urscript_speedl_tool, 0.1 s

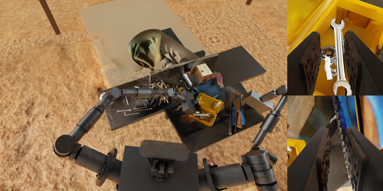R 669 1097 584, -23 96 14, 83 27 -49, 12. L 388 1150 614, 76 64 -4, -3 -2 -100, 20. Camera 1240, 0 85 53, 100 0 0

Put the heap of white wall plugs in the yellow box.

speedl(in_tool([0.000, 0.000, 0.000, 0.00, 0.00, 0.00]), a=5) # right
rq_move(215) # right
speedl(in_tool([0.037, 0.005, -0.033, 0.00, 0.00, 0.00]), a=5) # left
rq_move(187) # left
